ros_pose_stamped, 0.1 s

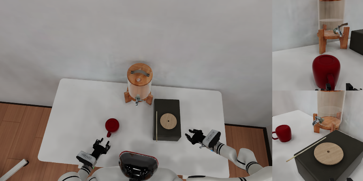R 296 -307 186, 53 57 -63, 73 -69 0, 28. L 260 191 93, 84 -38 -40, -42 -91 -2, 36. Camera -12 -7 1361, 44 1 -90, 1 -100 0
right_pose: {position: {x: 0.2958, y: -0.3071, z: 0.1862}, orientation: {x: -0.829, y: -0.357, z: -0.394, w: 0.171}}
right_gripper: {position: 0.0281}
left_pose: {position: {x: 0.2597, y: 0.1914, z: 0.0930}, orientation: {x: 0.816, y: -0.184, z: 0.537, w: 0.109}}
left_gripper: {position: 0.0356}

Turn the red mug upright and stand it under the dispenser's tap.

right_pose: {position: {x: 0.2959, y: -0.3070, z: 0.1863}, orientation: {x: -0.829, y: -0.357, z: -0.395, w: 0.171}}
right_gripper: {position: 0.0279}
left_pose: {position: {x: 0.2673, y: 0.1893, z: 0.0859}, orientation: {x: 0.814, y: -0.162, z: 0.548, w: 0.104}}
left_gripper: {position: 0.0342}
